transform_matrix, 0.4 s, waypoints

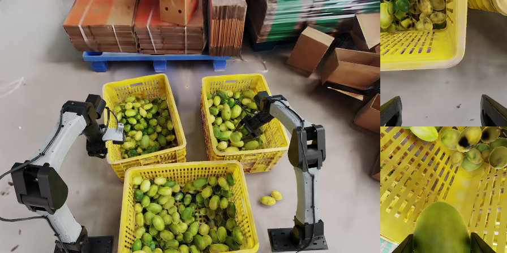R 437 -231 258, -11 62 -78, -69 -62 -39, 47. L 338 341 356, -1 1 -100, -98 -17 1, 70. Camera -94 27 1163, 54 -4 -84, -4 -100 2
right matrix: 0.718 -0.687 -0.113 0.437 -0.492 -0.616 0.615 -0.231 -0.492 -0.386 -0.780 0.258; gripper: 0.047
left matrix: 0.173 -0.985 -0.009 0.338 -0.985 -0.173 0.012 0.341 -0.014 0.006 -1.000 0.356; gripper: 0.070

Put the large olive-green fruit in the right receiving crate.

right matrix: 0.818 -0.573 -0.055 0.450 -0.560 -0.814 0.151 -0.277 -0.131 -0.093 -0.987 0.163; gripper: 0.036
left matrix: 0.174 -0.985 -0.009 0.338 -0.984 -0.175 0.018 0.341 -0.019 0.006 -1.000 0.356
